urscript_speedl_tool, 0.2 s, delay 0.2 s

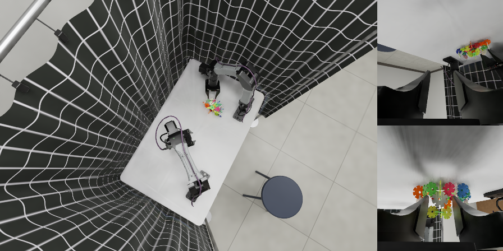R 170 1339 487, 2 94 -35, 100 -3 -2, 44. L 28 1187 178, 27 95 15, -32 -6 95, 44. Camera 1385, 1 98 21, 100 -1 0

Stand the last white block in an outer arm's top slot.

speedl(in_tool([-0.006, 0.007, -0.078, -0.01, -0.01, 0.00]), a=5) # right
rq_move(126) # right
speedl(in_tool([0.000, 0.000, 0.000, 0.00, 0.00, 0.00]), a=5) # left
rq_move(126) # left
